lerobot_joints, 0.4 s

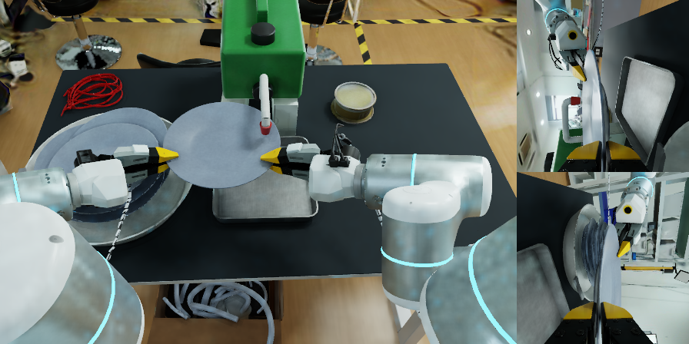R joints -72 77 -54 140 -15 98 -119, 633 1 172, 31 90 -30, 13 27 95, 4. L joints 77 105 44 129 23 61 120, 645 193 169, 42 -88 -23, -10 21 -97, 3. Camera 57 38 845, 63 -2 -78, -2 -100 1
{"right_j1.pos": -71.5, "right_j2.pos": 76.6, "right_j3.pos": -53.8, "right_j4.pos": 139.7, "right_j5.pos": -14.6, "right_j6.pos": 97.6, "right_j7.pos": -118.5, "right_grip.pos": 3, "left_j1.pos": 77.0, "left_j2.pos": 104.9, "left_j3.pos": 44.1, "left_j4.pos": 129.2, "left_j5.pos": 22.9, "left_j6.pos": 61.4, "left_j7.pos": 120.0, "left_grip.pos": 2}

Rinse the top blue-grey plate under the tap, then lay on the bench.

{"right_j1.pos": -74.7, "right_j2.pos": 82.8, "right_j3.pos": -53.0, "right_j4.pos": 136.2, "right_j5.pos": -23.0, "right_j6.pos": 88.0, "right_j7.pos": -112.1, "right_grip.pos": 0, "left_j1.pos": 74.1, "left_j2.pos": 102.5, "left_j3.pos": 46.2, "left_j4.pos": 130.9, "left_j5.pos": 24.8, "left_j6.pos": 66.8, "left_j7.pos": 119.6, "left_grip.pos": 0}
